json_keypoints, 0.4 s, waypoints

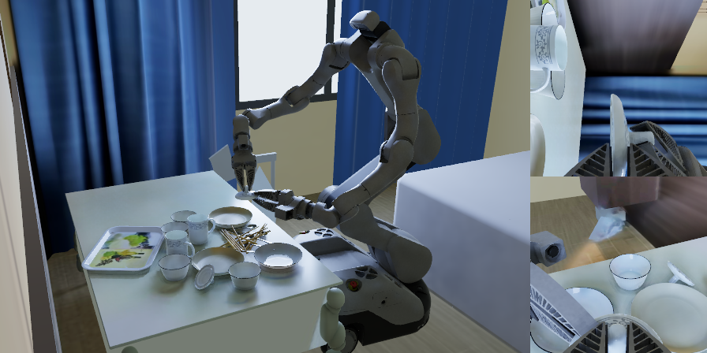R 504 -7 230, 21 83 -52, 97 -26 -2, 16. L 478 27 203, 58 -81 0, 0 0 100, 13. Camera 1076 1743 947, -33 -88 -34, -94 35 0
{"right": {"points": [479.3, -106.2, 293.1, 487.0, -2.4, 230.9, 521.5, -11.5, 230.0]}, "left": {"points": [408.2, 124.8, 202.8, 478.0, 27.3, 219.8, 478.2, 27.2, 186.8]}}

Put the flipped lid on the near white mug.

{"right": {"points": [479.2, -106.6, 291.8, 495.0, -4.9, 229.3, 514.3, -10.2, 228.8]}, "left": {"points": [407.5, 124.3, 202.2, 477.3, 26.8, 227.6, 477.4, 26.6, 177.9]}}
